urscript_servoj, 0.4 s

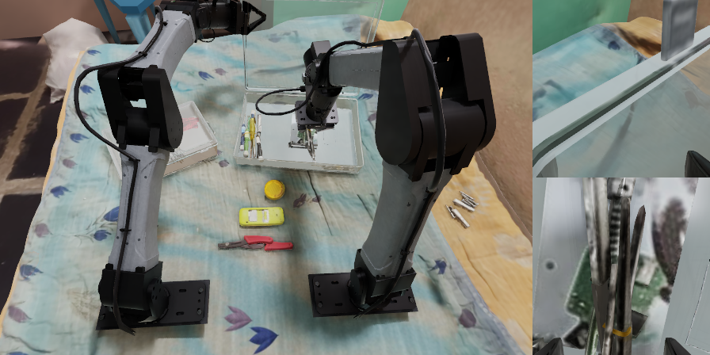R joints 8 116 80 -40 1 6, 422 -156 65, 24 1 -97, 3 -100 0, 47. L joints -9 152 148 -19 45 6, 653 -10 249, 53 -80 -27, -79 -59 18, 61. Camera -34 -3 603, 49 -4 -87, -5 -100 1
servoj([0.1387, 2.0178, 1.3950, -0.7068, 0.0227, 0.1039]) # right
rq_move(134) # right
servoj([-0.1509, 2.6535, 2.5829, -0.3288, 0.7905, 0.1084]) # left
rq_move(96) # left

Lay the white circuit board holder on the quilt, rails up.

servoj([0.1374, 2.0422, 1.3574, -0.6410, 0.0218, 0.0914]) # right
rq_move(133) # right
rq_move(98) # left
